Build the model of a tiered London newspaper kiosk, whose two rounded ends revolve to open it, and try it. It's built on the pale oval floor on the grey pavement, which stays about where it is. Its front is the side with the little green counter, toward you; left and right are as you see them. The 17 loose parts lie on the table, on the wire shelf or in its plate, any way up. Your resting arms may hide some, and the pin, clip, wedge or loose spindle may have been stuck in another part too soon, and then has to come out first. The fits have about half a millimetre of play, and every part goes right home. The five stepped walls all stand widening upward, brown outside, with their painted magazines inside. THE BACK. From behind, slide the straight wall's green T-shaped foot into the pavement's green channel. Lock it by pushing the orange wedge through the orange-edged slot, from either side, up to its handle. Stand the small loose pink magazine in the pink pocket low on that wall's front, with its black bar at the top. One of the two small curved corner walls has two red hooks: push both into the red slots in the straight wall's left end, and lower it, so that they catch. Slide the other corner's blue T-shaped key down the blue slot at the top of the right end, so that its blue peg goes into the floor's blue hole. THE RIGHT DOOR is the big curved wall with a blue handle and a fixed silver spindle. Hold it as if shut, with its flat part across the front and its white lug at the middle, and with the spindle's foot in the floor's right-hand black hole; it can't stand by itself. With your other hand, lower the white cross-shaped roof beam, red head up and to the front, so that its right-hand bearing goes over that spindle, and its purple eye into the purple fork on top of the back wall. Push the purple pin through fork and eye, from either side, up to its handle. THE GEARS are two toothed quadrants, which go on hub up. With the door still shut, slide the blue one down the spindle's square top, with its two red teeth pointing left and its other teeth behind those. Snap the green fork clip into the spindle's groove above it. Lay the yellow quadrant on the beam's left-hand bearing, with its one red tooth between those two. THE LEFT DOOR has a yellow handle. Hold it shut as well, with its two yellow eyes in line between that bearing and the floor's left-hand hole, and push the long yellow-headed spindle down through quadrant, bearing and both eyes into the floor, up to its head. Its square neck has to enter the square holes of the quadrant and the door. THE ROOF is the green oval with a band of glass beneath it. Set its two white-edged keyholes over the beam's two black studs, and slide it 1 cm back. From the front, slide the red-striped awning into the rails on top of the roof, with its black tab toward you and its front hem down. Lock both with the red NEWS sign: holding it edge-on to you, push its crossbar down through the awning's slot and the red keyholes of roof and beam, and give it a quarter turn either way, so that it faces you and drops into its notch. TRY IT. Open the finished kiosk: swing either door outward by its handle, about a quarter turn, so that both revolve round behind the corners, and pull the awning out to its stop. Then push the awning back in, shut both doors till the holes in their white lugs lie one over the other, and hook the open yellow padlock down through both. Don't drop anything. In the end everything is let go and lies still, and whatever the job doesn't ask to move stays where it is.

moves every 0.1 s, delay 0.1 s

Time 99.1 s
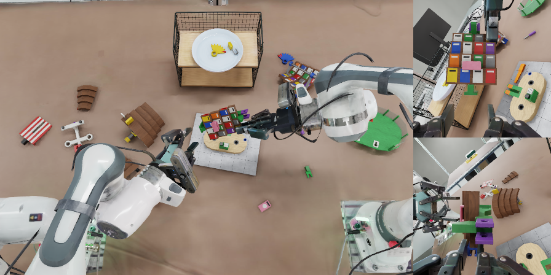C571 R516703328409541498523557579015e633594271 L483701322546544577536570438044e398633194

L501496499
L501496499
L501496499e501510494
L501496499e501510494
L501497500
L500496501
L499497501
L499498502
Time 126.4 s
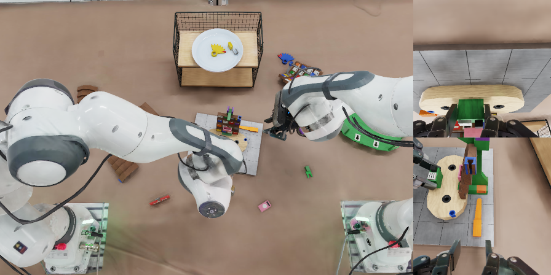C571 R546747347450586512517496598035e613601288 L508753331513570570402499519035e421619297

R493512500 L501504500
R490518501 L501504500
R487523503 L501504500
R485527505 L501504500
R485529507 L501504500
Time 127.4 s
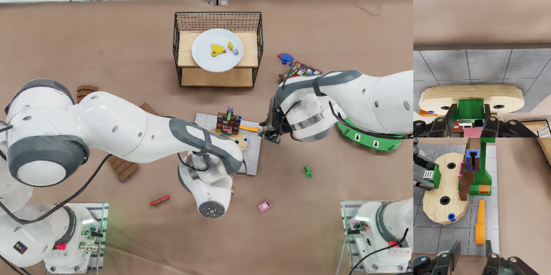C571 R541753346449585512517496598035e608604292 L508753331513570570402499519035e421619297

R489520508 L501504500
R491518507 L501504500
R493516507 L501504500
R494514506 L501504500
R495513506 L501504500
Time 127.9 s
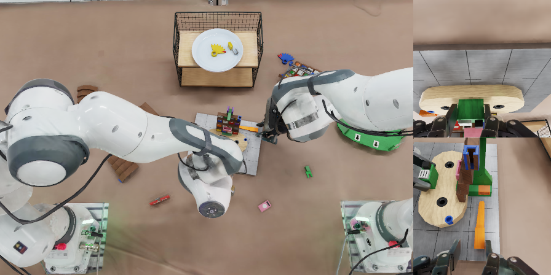C571 R540756347449585512517496598035e605606294 L508753331513570570402499519035e421619297

R495513506 L501504500
R495513506 L501504500
R496512506 L501504500
R498510505 L501504500
R499506503 L501504500
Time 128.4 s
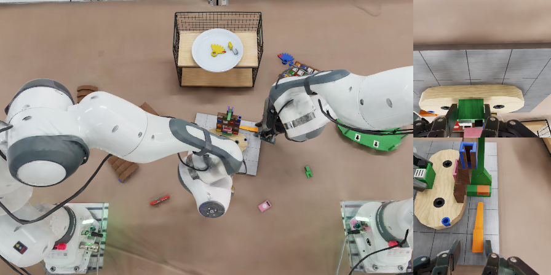C571 R538758348449585512517496599035e604607295 L508753331513570570402499519035e421619297

R500502502 L501504500
R500498500 L501504500
R501496499 L501504500
R501497498 L501504500
R501497498 L501504500
R501497498 L501504500
R501497499 L501504500
R501497499 L501504500
R501497499 L501504500
R501497499 L501504500
R501497499 L501504500
R501497499 L501504500
R501497499 L501504500
R501497498 L501504500
R502498498 L501504500
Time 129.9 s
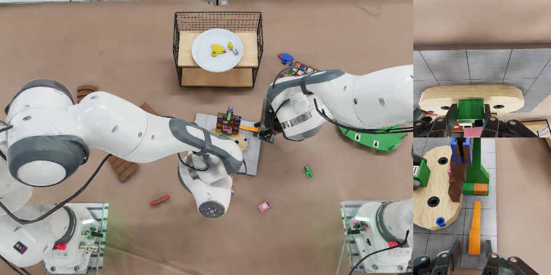C571 R538760349450586512517496598035e602609296 L508753331513570570402499519035e421619297

R502498498 L501504500
R502499498 L501504500
R501500498 L501504500
L501504500
L501504500
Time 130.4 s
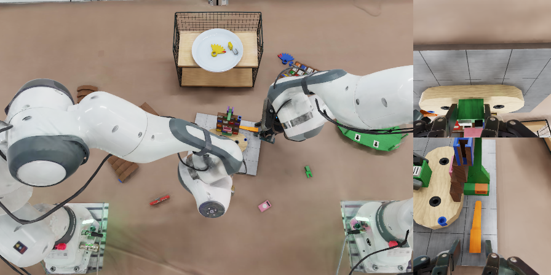C571 R539759348450586512517496598035e603608296 L508753331513570570402499519035e421619297

L501504500
L501504500
L501504500
R498501501499500501500 L501504500
L501504500
L501504500
L501504500
L501504500
L501504500
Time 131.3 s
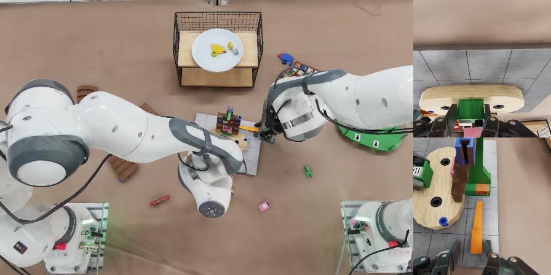C571 R538759348449585512517496599035e603608296 L508753331513570570402499519035e421619297

L501504500
L501504500
L501504500
L501504500
L501504500
L501504500
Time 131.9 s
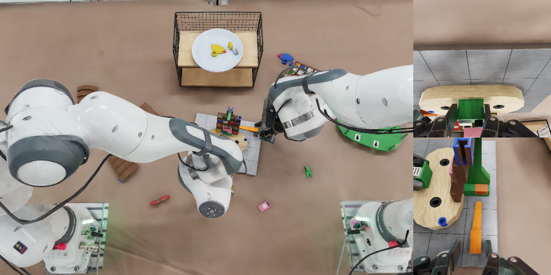C571 R538759348449585512517497599035e603608296 L508753331513570570402499519035e421619297

L501504500
R500501500500500500465 L501504500
R500501500500500500465 L501504500
R500501499500500500467 L501504500
R500501499500500500482 L501504500
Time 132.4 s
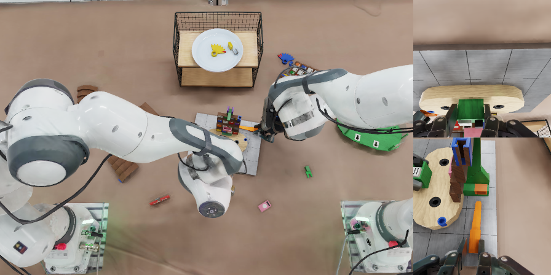C571 R538759349449585512517497598016e603608296 L508753331513570570402499519035e421619297

R499501499500500500484 L501504500
R499501499500500500484 L501504500
R500501499500500500484 L501504500
L501504500
L501504500
L501504500
L501504500
L501504500
L501504500
L501504500
L501504500
L501504500
L501504500
L501504500
L501504500
R500499500 L501504500
R500497500 L501504500
R499494502499500500490 L501504500
R499491504497500499490 L501504500
R498490505497501499490 L501504500
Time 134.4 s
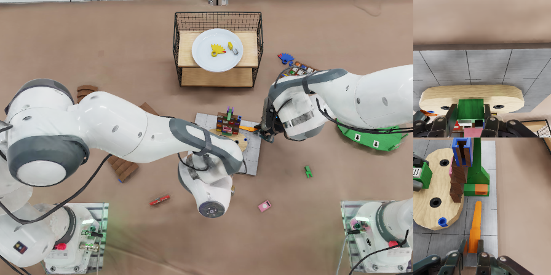C571 R538759348449585511517497598015e603608296 L508753331513570570402499519035e421619297

R497489505497501499490 L501504500
R498490505 L501504500
R498490505 L501504500
R498490504 L501504500
R498490504 L501504500
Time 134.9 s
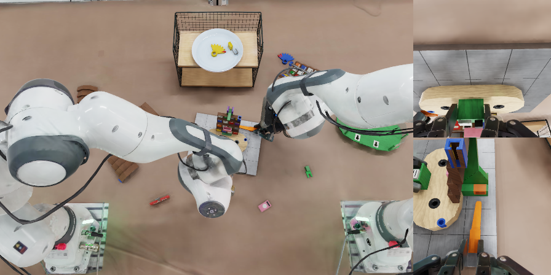C571 R538759349450586509518500598015e603608296 L508753331513570570402499519035e421619297

R498490504 L501504500
R497490504 L501504500
R497491503 L501504500
R498493501 L501504500
R499496500 L501504500
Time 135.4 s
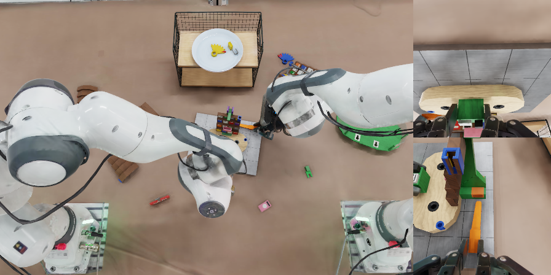C571 R538757350450586509518500598015e604608296 L508753331513570570402499519035e421619297

R501499498 L501504500
R502501497 L501504500
R502502497 L501504500
R502502497 L501504500
R502502497 L501504500
R502502498 L501504500
R502501499 L501504500
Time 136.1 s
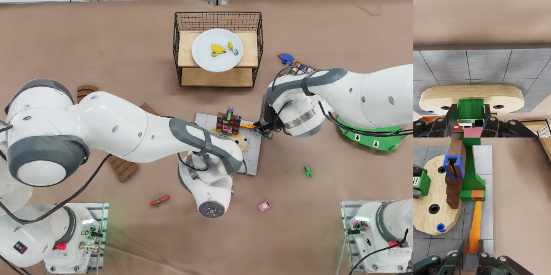C571 R537756350450586509518500598015e605607296 L508753331513570570402499519035e421619297

L501504500
L501504500
L501504500
L501504500
R498501500499499501490 L501504500
R497503500498499502490 L501504500
R495503501498499502490 L501504500
R494504501497499502490 L501504500
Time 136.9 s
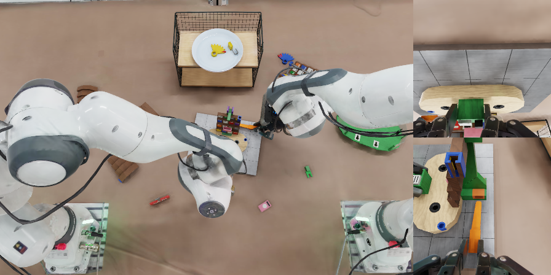C571 R537756350450586508517501598015e605607296 L508753331513570570402499519035e421619297

R494504502498499502490 L501504500
R494504503 L501504500
R495504504 L501504500
R495504504 L501504500
R495504504 L501504500
R495504504 L501504500
R495504504 L501504500
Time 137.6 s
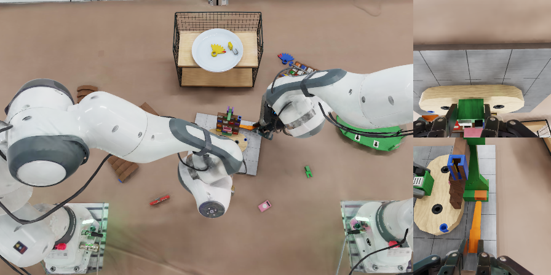C571 R537756349449586507517502599015e604607296 L508753331513570570402499519035e421619297

R496504505 L501504500
R497504506 L501504500
R498505505 L501504500
R499505504 L501504500
R499504502 L501504500
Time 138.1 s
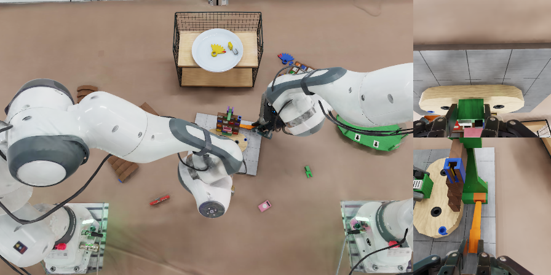C571 R536757350448585506517503598015e604608296 L508753331513570570402499519035e421619297

R499502501 L501504500
L501504500
L501504500
R501498499 L501504500
R501498499 L501504500
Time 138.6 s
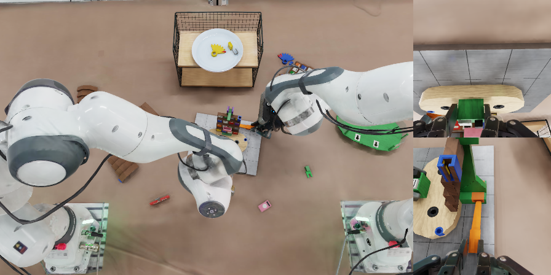C571 R535758350448585506517503599015e603608297 L508753331513570570402499519035e421619297

R501498499 L501504500
R501498499 L501504500
R501498499 L501504500
R501498499 L501504500
R501498499 L501504500
R501498499 L501504500
R501498499 L501504500
R501498499 L501504500
R501498499 L501504500
R501498499 L501504500
R501498499 L501504500
R501497499501500499490 L501504500
R501497499 L501504500
R501497499 L501504500
R501497497 L501504500
R501499497 L501504500
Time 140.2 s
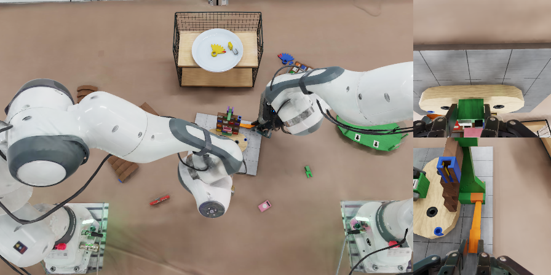C571 R535757351448585507516502599015e604608297 L508753331513570570402499519035e421619297

R501500496 L501504500
R501500497 L501504500
L501504500
L501504500
L501504500
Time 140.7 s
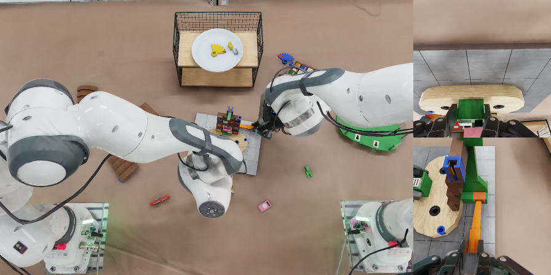C571 R536757350449586507516502599015e604608296 L508753331513570570402499519035e421619297

L501504500
R499500501 L501504500
L501504500
R498500501 L501504500
R497500501 L501504500
R496500502 L501504500
R495500502 L501504500
R494500502 L501504500
R494500502 L501504500
R494500502 L501504500
R494500502 L501504500
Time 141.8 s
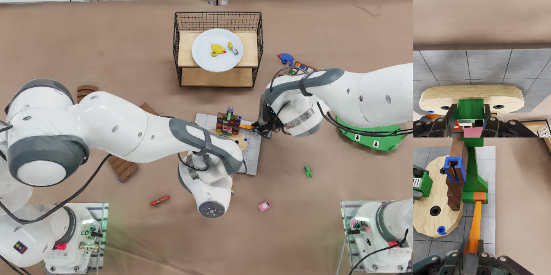C571 R536757350449586507516502599015e604608296 L508753331513570570402499519035e421619297

R495500503 L501504500
R495500503 L501504500
R496500503 L501504500
R497501503 L501504500
R497501502 L501504500
